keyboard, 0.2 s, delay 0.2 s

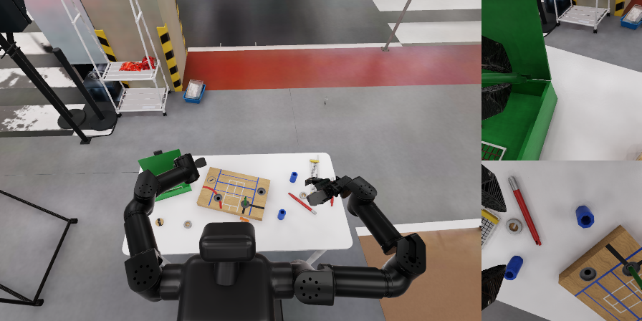R 332 1121 544, -25 91 34, -46 -42 78, 69. L -376 1242 745, -40 78 48, 35 62 -70, 14. Camera 1327, 0 84 55, 100 1 0

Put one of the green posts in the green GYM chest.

L> f22 x14
